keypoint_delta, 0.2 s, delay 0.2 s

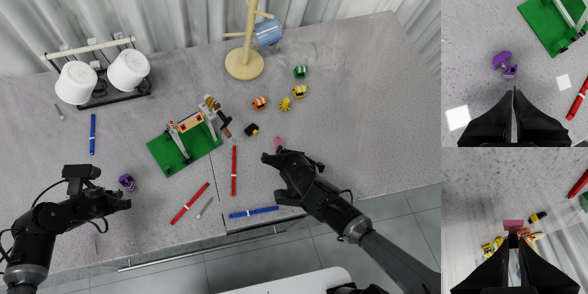R 157 694 285, -14 67 73, -96 -27 6, 11. L -262 688 166, 25 87 43, 97 -25 -6, 0. Camera 759, -1 92 40, 100 1 0

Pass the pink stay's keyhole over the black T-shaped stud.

R478480496460496495487490500 L500500500
